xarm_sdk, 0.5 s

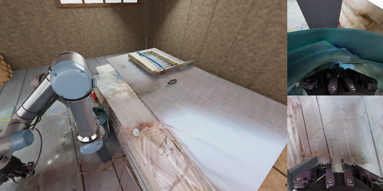R -360 -374 193, 3 0 -100, -97 25 -3, 32. L 28 117 -111, 17 49 -86, 98 -19 9, 0. Camera 60 -872 919, 41 64 -65, 84 -54 0
right.set_servo_cartesian([-360.0, -373.6, 192.7, -178.2, 0.6, -104.3])
right.set_gripper_position(313)
left.set_servo_cartesian([28.4, 116.9, -110.9, 174.2, -30.5, 82.2])
left.set_gripper_position(3)

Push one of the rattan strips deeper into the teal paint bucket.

right.set_servo_cartesian([-360.1, -373.7, 192.7, -178.3, 0.6, -104.2])
right.set_gripper_position(310)
left.set_servo_cartesian([46.2, 111.8, -124.9, 174.2, -30.5, 72.7])
left.set_gripper_position(1)
